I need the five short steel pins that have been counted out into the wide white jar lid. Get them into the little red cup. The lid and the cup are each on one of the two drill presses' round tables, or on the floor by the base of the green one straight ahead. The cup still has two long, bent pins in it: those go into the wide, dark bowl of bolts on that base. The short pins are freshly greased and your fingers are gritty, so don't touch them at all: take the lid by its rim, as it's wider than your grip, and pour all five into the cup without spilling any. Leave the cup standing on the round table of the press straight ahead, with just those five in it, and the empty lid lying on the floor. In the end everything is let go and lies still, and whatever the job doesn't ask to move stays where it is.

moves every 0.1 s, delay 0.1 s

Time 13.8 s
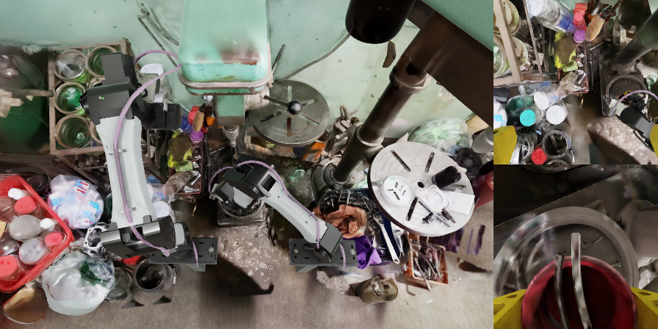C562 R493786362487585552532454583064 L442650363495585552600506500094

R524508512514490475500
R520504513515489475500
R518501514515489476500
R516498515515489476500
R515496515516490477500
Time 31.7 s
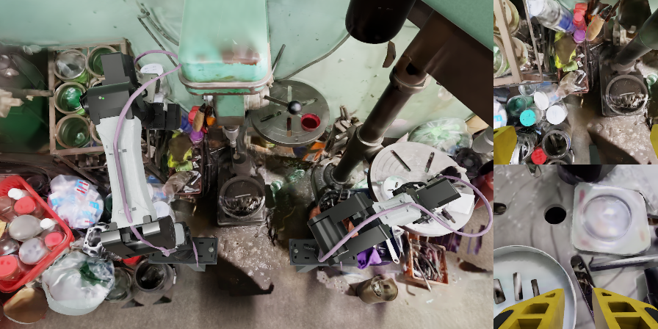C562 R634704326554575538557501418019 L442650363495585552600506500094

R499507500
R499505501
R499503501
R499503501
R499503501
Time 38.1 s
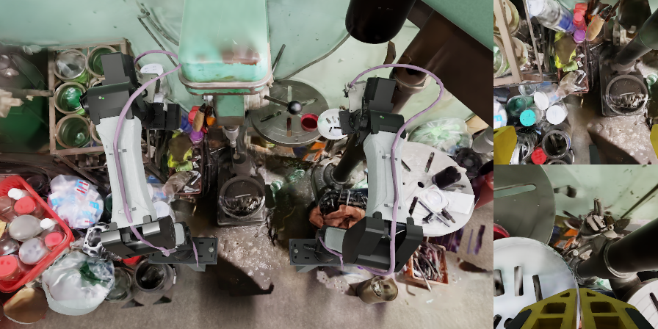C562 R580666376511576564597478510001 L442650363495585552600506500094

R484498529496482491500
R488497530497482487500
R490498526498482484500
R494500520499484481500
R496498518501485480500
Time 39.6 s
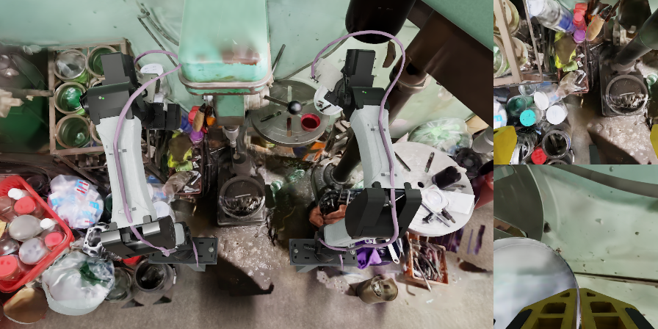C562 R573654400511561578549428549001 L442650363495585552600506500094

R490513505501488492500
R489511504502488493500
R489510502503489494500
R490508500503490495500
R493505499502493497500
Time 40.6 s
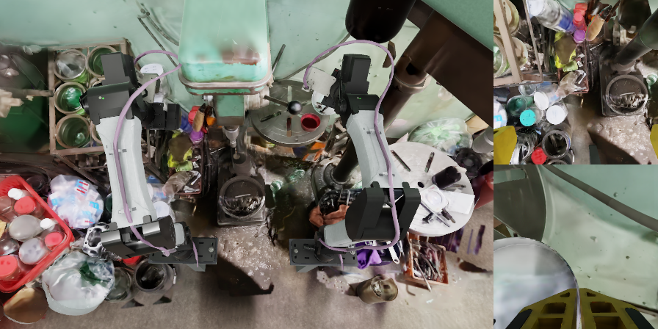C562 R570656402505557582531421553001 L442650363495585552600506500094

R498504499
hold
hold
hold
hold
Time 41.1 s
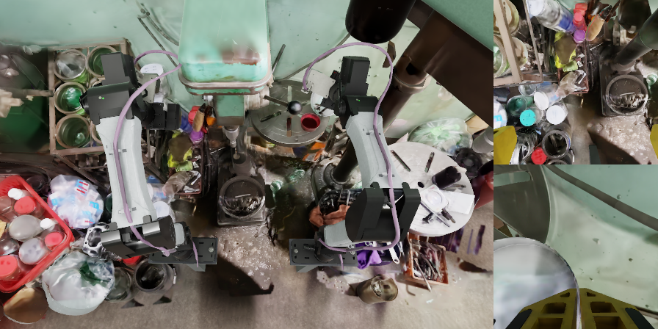C562 R569657402504557582531421553001 L442650363495585552600506500094

hold
R496496501503495497500
R492492502507490494500
R489491501510487491500
R488490500512485489500
R487489499514484488500
R486488498515484488500
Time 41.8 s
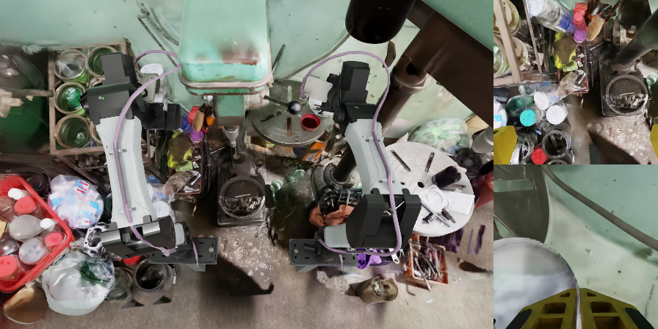C562 R566656401498551586519416550001 L442650363495585552600506500094

R486488497516484488500
R486487497518485487500
R486488495519485487500
R487489494519486488500
R487489492519487489500
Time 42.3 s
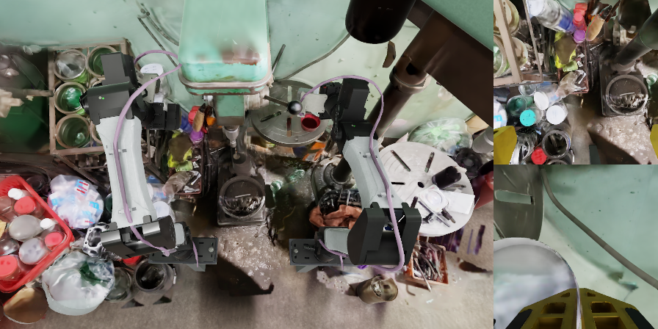C562 R561656398487537592498407537001 L442650363495585552600506500094

R488488492520489489500
R491488492519491490500
R492488492519492491500
R492488492519493491500
R493488491520494491500
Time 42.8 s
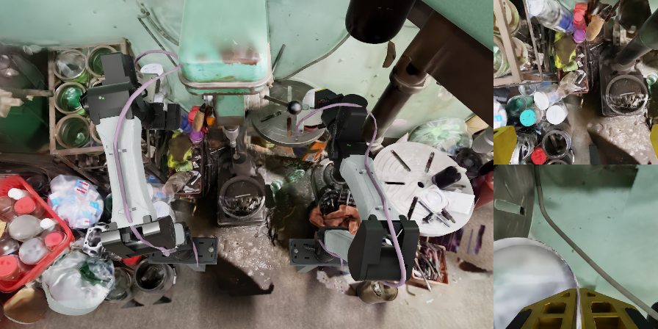C562 R557655393477519595482403515001 L442650363495585552600506500094

R494488490520495492500
R494487490520495492500
R494487489521496492500
R495487489521496492500
R495489488521497493500
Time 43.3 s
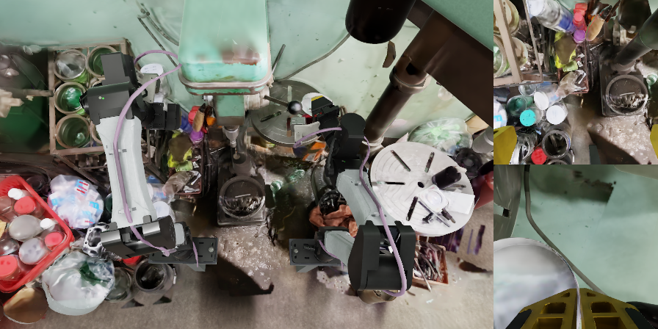C562 R554656389472504596473404496001 L442650363495585552600506500094

R496488488521497493500
R497489488521498494500
R497489488521499494500
R498493490519499494500
R498495492518500494500
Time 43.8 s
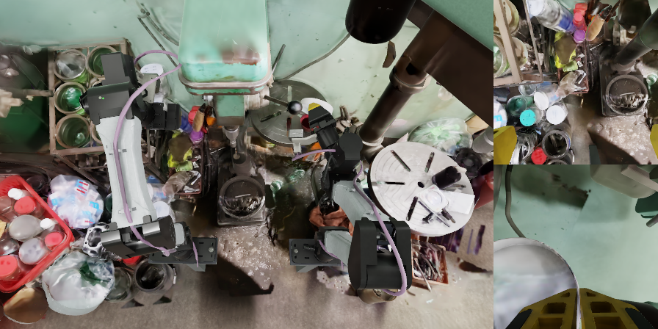C562 R552656384467486593467409475001 L442650363495585552600506500094

R499497493516500495500
R500499494514500495500
R500498496510501497500
R501498497508501497500
R502501498507502497500
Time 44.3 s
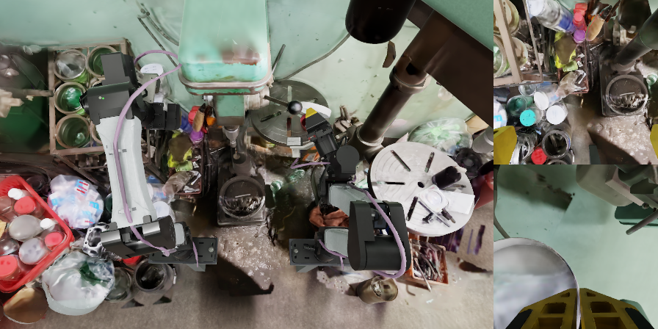C562 R550656380463474590463416461001 L442650363495585552600506500094

R502506500504502498500
R502510501
R502509502
R502509502500501499500
R502508503
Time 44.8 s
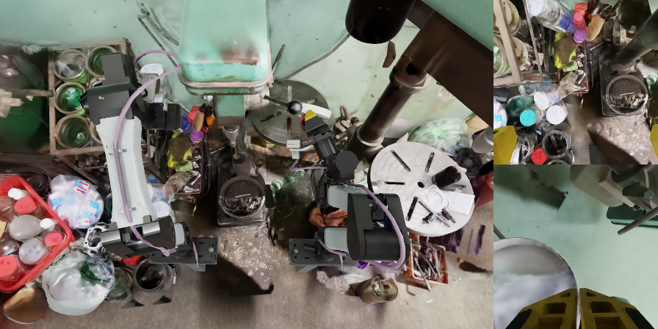C562 R550657379463470588461419456001 L442650363495585552600506500094

R503506503
R504506504
R504507505
R504507505498503500500
R504507505498502500500
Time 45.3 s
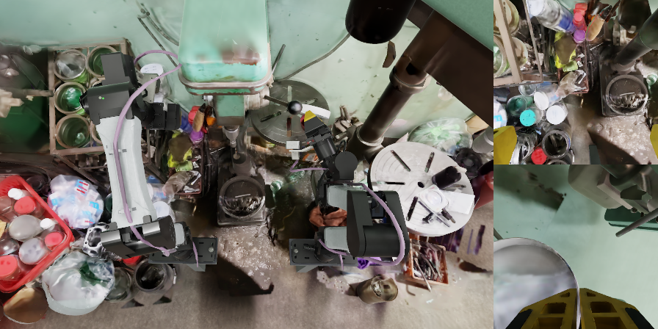C562 R549658379462470587461419455001 L442650363495585552600506500094

R504504503
R504502502
R502500501
R502499501
hold
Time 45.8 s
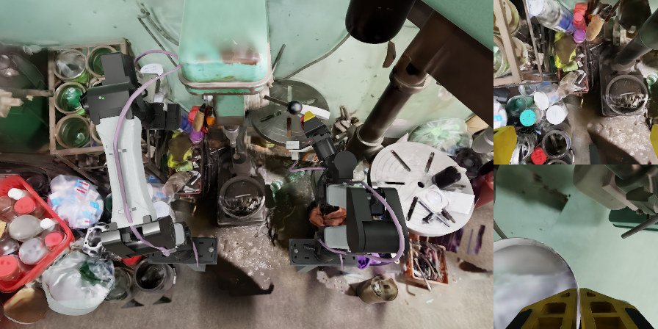C562 R550659380462471588461419457001 L442650363495585552600506500094

hold
hold
hold
R501505504495501501500
R502510508490501502500
R502515511486501503500
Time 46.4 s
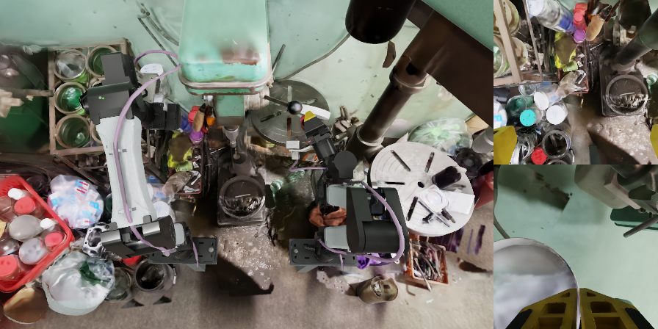C562 R550660380463473589461418459001 L442650363495585552600506500094

R502514512485500504500
R503507515482501505500
R504505517478502507500
R506502515474503509500
R507500513473504510500
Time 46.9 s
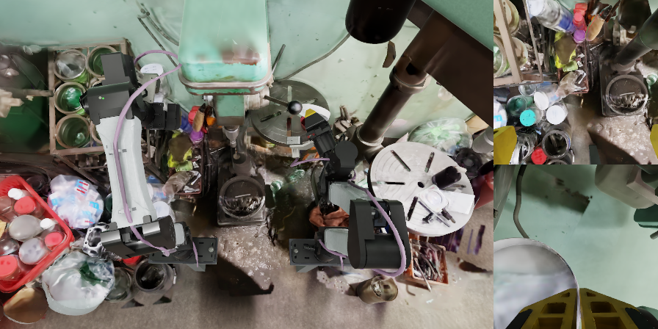C562 R552661385467488594464410476001 L442650363495585552600506500094

R507497512472504511500
R507495512471505512500
R506495511469504512500
R504494509469503512500
R501494499469502512500
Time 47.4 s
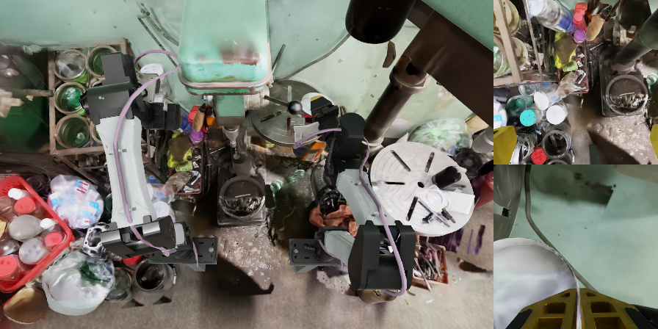C562 R554654390472508596473404500001 L442650363495585552600506500094

R499496491469500512500
R496503480469498512500
R494505472469497512500
R489511464471495512500
R486511459474493512500
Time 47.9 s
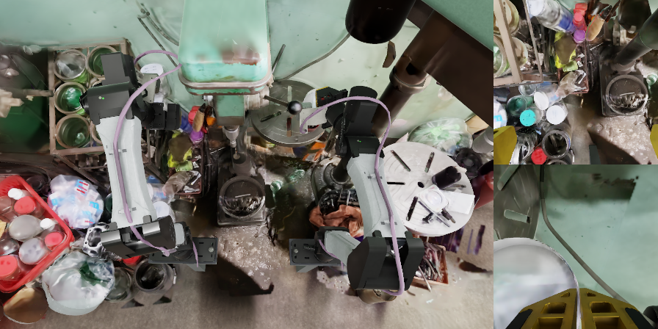C562 R556650388472533590484406530001 L442650363495585552600506500094

R482519456476493511500
R479524456476492511500
R480520466481493509500
R479524468482494508500
R475528469483493508500
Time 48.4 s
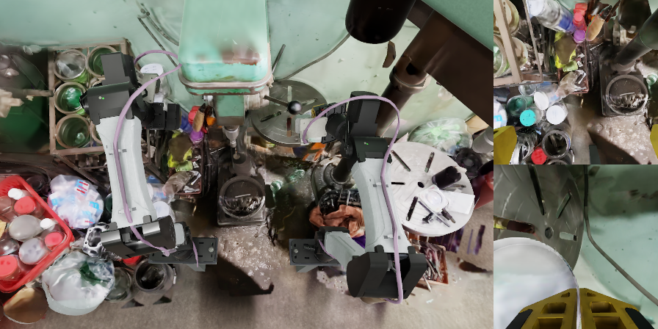C562 R553658377465552578490415552001 L442650363495585552600506500094

R474531467483493508500
R475537468482493508500
R475539469482494508500
R475539470482494508500
R474539471483494507500
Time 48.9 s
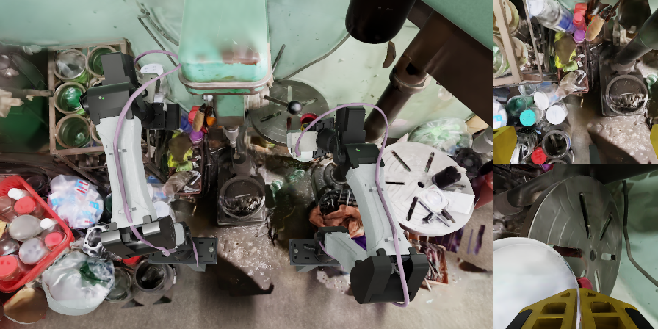C562 R545673368458565564491427568001 L442650363495585552600506500094

R475538474484494507500
R475538475485494507500
R476538478486495507500
R476538481486495507500
R475539483486496507500
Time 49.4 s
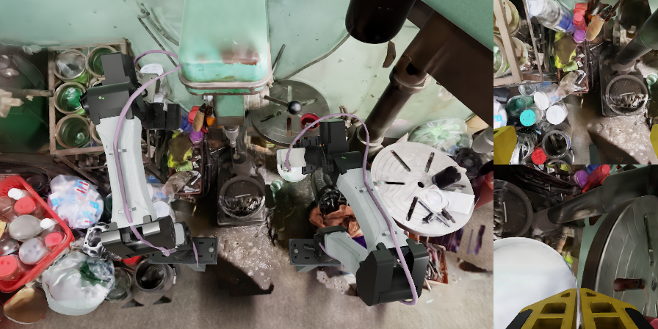C562 R539688361454573551489439578001 L442650363495585552600506500094

R475539485487496507500
R475538485487496507500
R476537486488496507500
R481523489492497507500
R480523489492497507500
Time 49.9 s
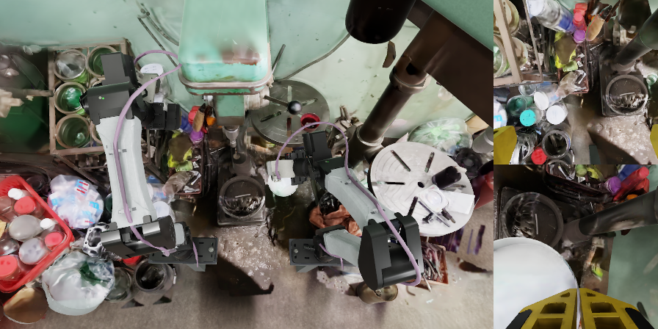C562 R532707356451579536488452587001 L442650363495585552600506500094

R478525488491497507500
R475535485489496507500
R481526486490497506500
R481524487491498506500
R479524489492498507500
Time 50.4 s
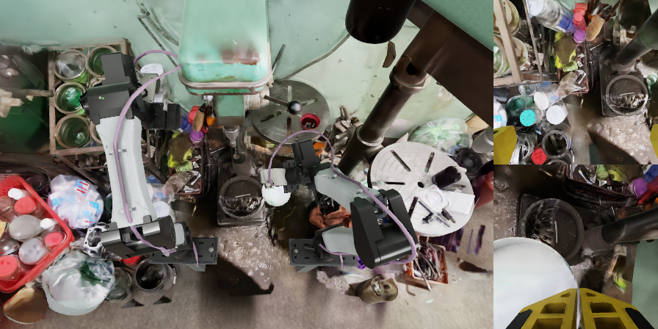C562 R528718353450581529487460591001 L442650363495585552600506500094

R476535484489497507500
R481526484491497506500
R481523486492498506500
R478524487493498507500
R478532484490498507500
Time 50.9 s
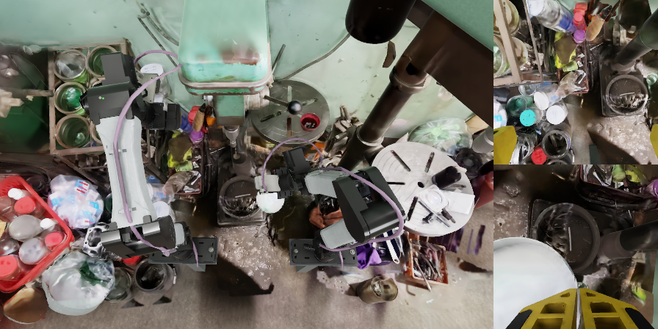C562 R523731350448582522487467593001 L442650363495585552600506500094

R479537480488498506500
R478534482490499507500
R478527485492499507500
R478527484492499508500
R478528484491500508500
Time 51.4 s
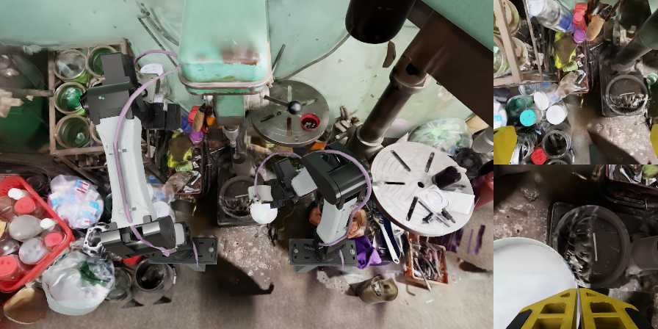C562 R519747344447584512486477596001 L442650363495585552600506500094

R481524484492500507500
R481526482491500507500
R479527484492500508500
R481524484492499507500
R480525484492499507500
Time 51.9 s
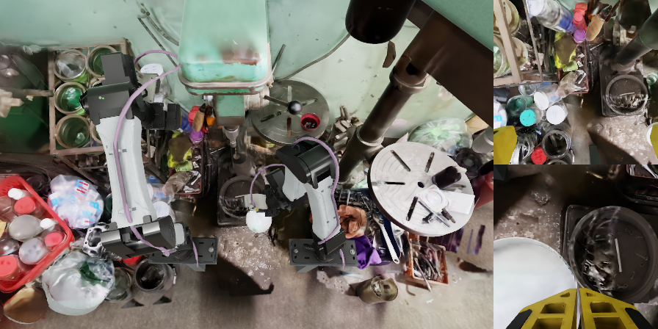C562 R515761339446584506488485598001 L442650363495585552600506500094

R478525486493500508500
R480523486493500507500
R483527482492500507500
R482528482492501507500
R483527482492500507500
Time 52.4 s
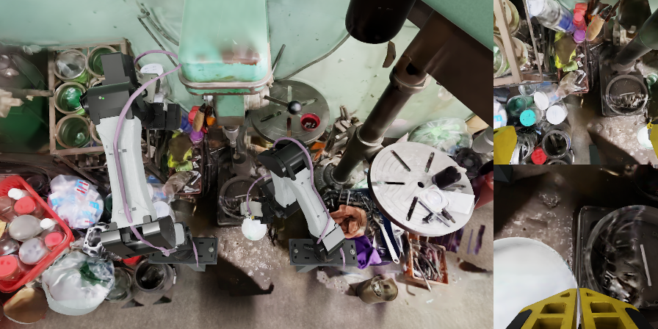C562 R511773335443582503490489599001 L442650363495585552600506500094

R485528479491500506500
R485529479492501507500
R486529480492501507500
R488532477491501506500
R488532478492501506500
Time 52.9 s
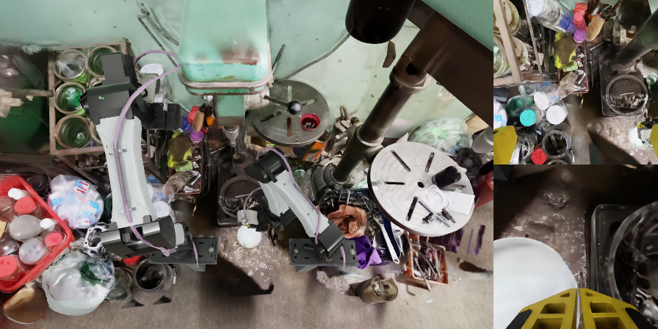C562 R507789330440580501492494600001 L442650363495585552600506500094

R488534478492500506500
R491536477492500505500
R494536477492500504500
R495534479492499503500
R497525481493499502500
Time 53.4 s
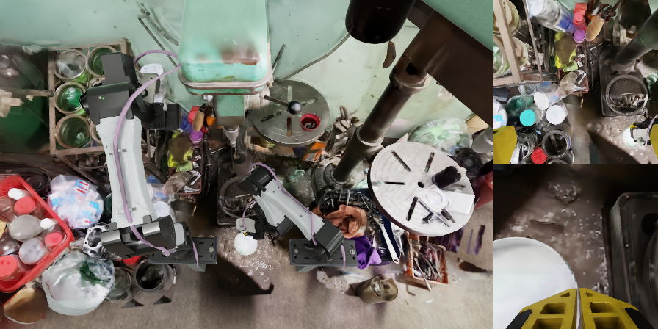C562 R504804325437578499494496600001 L442650363495585552600506500094

R498521485493499502500
R498519487494499502500
R500520487494498501500
R502518485494498500500
R502515484494498500500
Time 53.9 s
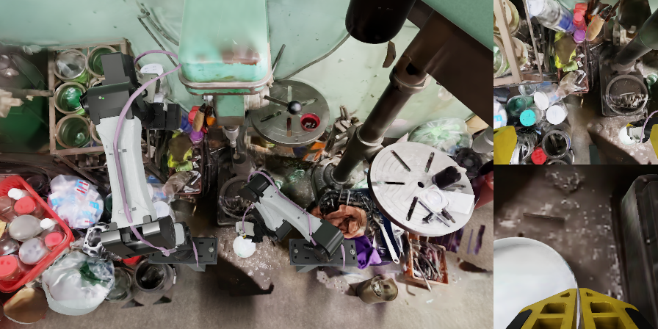C562 R502813325435576500495496600001 L442650363495585552600506500094

R503510484493498500500
R503509485494498500500
R502509486494497500500
R501512486494497500500
R502512485494497500500
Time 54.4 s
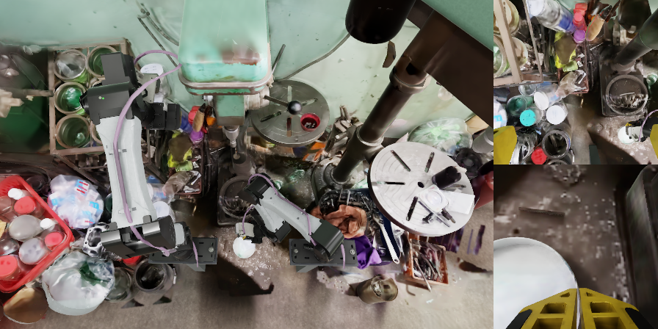C562 R502816325435576500495496600001 L442650363495585552600506500094

R504512484493497499500
R505509483493497499500
R505507483493497499500
R505505483493497499500
R505505483493497499500
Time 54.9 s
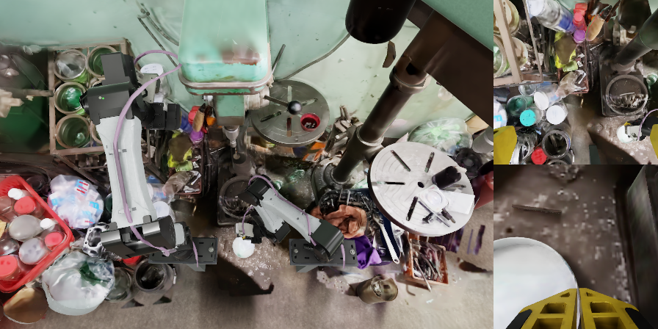C562 R502818325434575500495495600001 L442650363495585552600506500094

R505504483493497499500
R505504484493497499500
R504504485494498499500
R503503489495498499500
R501501493497499500500
R500500498
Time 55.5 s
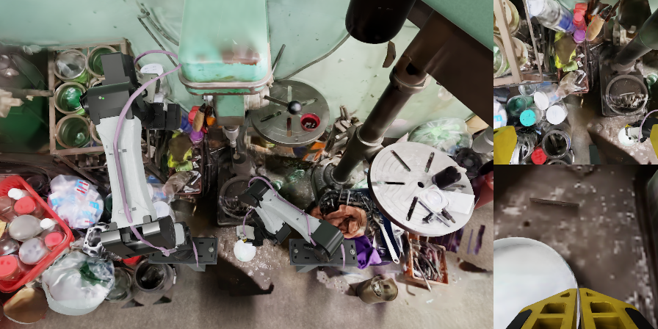C562 R503819321435576495493501600001 L442650363495585552600506500094

hold
hold
hold
R500500501501500500522
R500500501501500500522
R500500501501500500516
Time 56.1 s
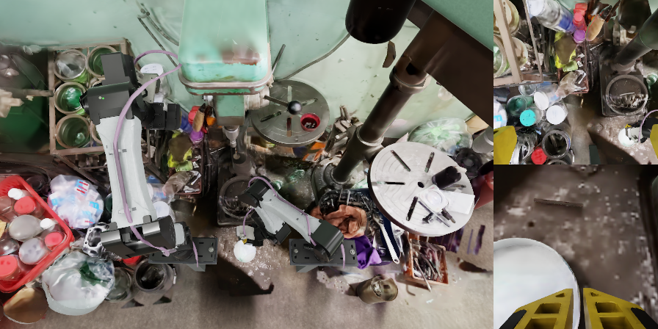C562 R503819321435576494493502600014 L442650363495585552600506500094

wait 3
R499495501
R498491502
R499482501501499501500
R498474503502498502500
R499463507503498503516
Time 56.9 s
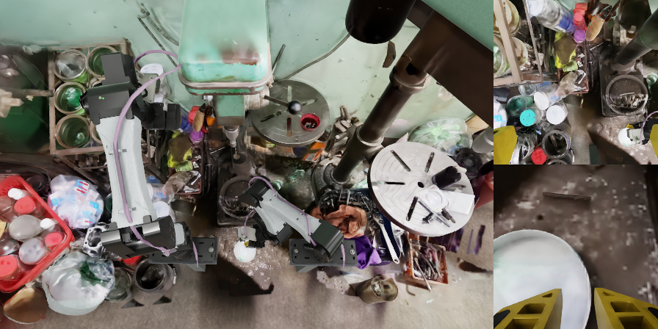C562 R506818318437577492493504600022 L442650363495585552600506500094

R499456511504498504516
R506454513504500504527
R511455514503501503519
R507469512503501503511
R500481509503499503500
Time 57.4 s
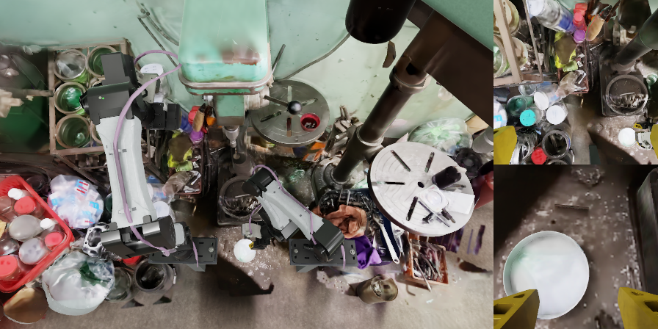C562 R511802320437577493495505600056 L442650363495585552600506500094

R494490507503498503500
R494492505502498502500
R494493506502498502500
R494493505502499502500
R496494504
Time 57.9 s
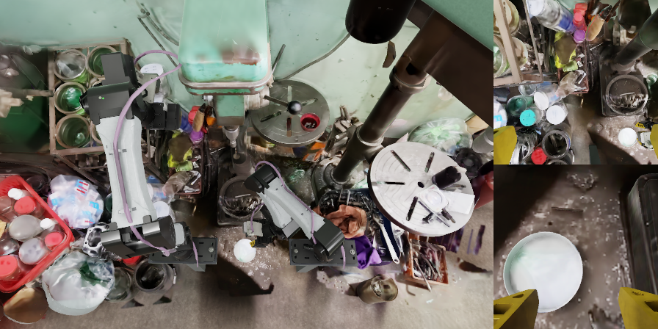C562 R510801321436577494494502600056 L442650363495585552600506500094

R499496501
hold
hold
hold
hold
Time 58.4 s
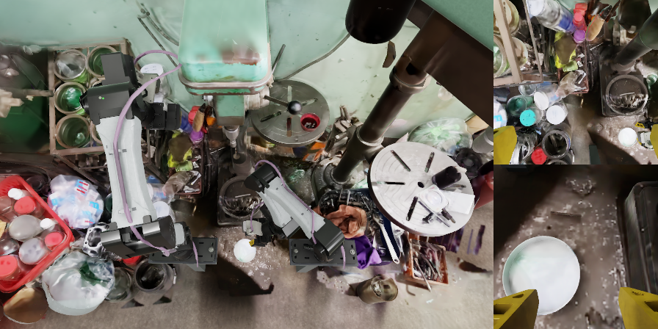C562 R510800321435576494493502600056 L442650363495585552600506500094

hold
hold
hold
hold
hold
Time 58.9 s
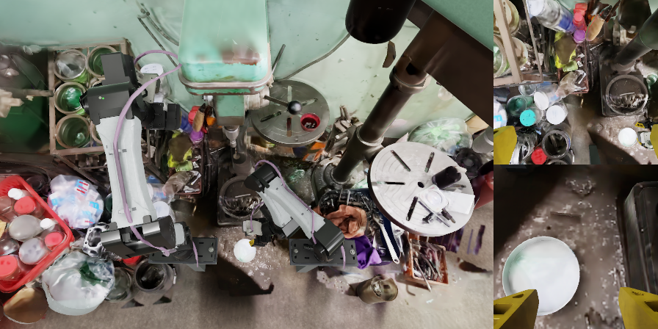C562 R510800321435576494493502600056 L442650363495585552600506500094

hold
hold
hold
hold
hold
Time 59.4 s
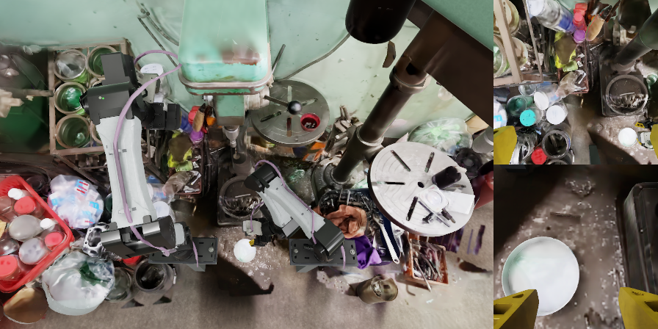C562 R510800321435576495493502600056 L442650363495585552600506500094

done
